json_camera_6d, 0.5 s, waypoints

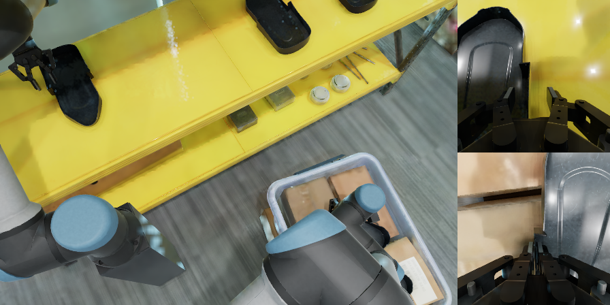R 345 233 1177, -8 41 91, 21 90 -38, 4. L -592 -227 1137, 32 81 49, -87 45 -18, 43. Camera 1004, 0 -38 -92
{"right": {"position": [0.345, 0.233, 1.177], "rotation": [0.974, -0.157, 0.161, 0.208, 0.900, -0.383], "gripper": 0.004}, "left": {"position": [-0.592, -0.227, 1.137], "rotation": [0.369, 0.371, -0.852, -0.873, 0.452, -0.181], "gripper": 0.043}}

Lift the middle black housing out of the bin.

{"right": {"position": [0.345, 0.220, 1.145], "rotation": [0.974, -0.158, 0.162, 0.210, 0.899, -0.385], "gripper": 0.000}, "left": {"position": [-0.601, -0.258, 1.106], "rotation": [0.369, 0.374, -0.851, -0.874, 0.452, -0.181], "gripper": 0.043}}
